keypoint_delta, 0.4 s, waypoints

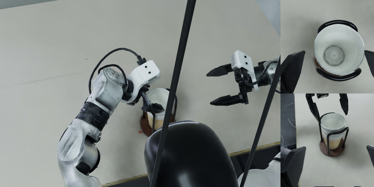R 183 698 526, -91 42 2, 2 0 100, 81. L 38 744 532, 64 72 28, 42 -1 -91, 81. Camera 879, 0 81 59, 100 0 0

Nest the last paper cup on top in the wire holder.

R499501500499500496500500505 L457472477506494491506498501
